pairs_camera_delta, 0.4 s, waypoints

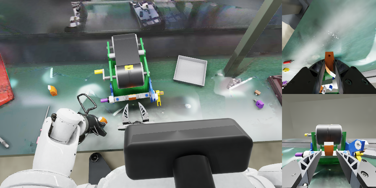R -31 59 841, -15 -86 48, 99 -13 8, 46. L -172 125 870, 30 9 95, -80 -53 30, 23. Camera 872, 0 -50 -87

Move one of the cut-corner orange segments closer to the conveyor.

R: position x=+0 y=-1 z=+0 rotation rx=-0.7 ry=+0.6 rz=-0.3 grip=+1 | L: position x=+0 y=+7 z=+12 rotation rx=-0.3 ry=+0.0 rz=-0.1 grip=-23
